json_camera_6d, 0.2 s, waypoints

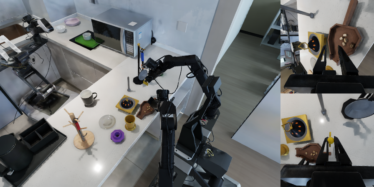R 44 -95 1229, -49 34 81, 60 -54 59, 15. L 63 70 1188, -44 -2 90, 65 68 34, 30. Camera 996, 1 -69 -73
{"right": {"position": [0.044, -0.095, 1.229], "rotation": [-0.633, -0.772, -0.059, 0.603, -0.539, 0.588], "gripper": 0.015}, "left": {"position": [0.063, 0.070, 1.188], "rotation": [0.615, -0.734, 0.288, 0.653, 0.679, 0.335], "gripper": 0.030}}

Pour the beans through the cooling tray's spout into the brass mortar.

{"right": {"position": [0.044, -0.093, 1.229], "rotation": [-0.642, -0.765, -0.061, 0.598, -0.548, 0.585], "gripper": 0.000}, "left": {"position": [0.083, 0.070, 1.202], "rotation": [0.627, -0.720, 0.300, 0.644, 0.694, 0.321], "gripper": 0.030}}
